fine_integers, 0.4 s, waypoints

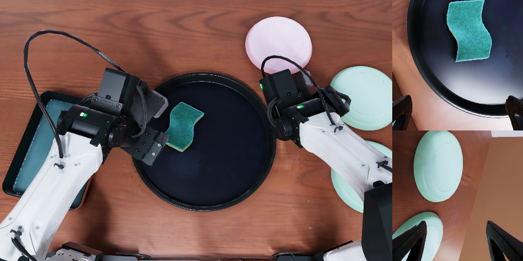R 346 -279 142, 43 -76 -50, 26 -43 87, 60. L 277 138 143, 27 -24 -93, -57 -82 4, 88. Camera 24 38 890, 33 -1 -94, 1 -100 2
34622,-27851,14200,20328,5503,2991,5975,27745,13836,14347,28180,-8649,5062,8812

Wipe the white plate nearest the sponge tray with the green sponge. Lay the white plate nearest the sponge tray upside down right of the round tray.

done
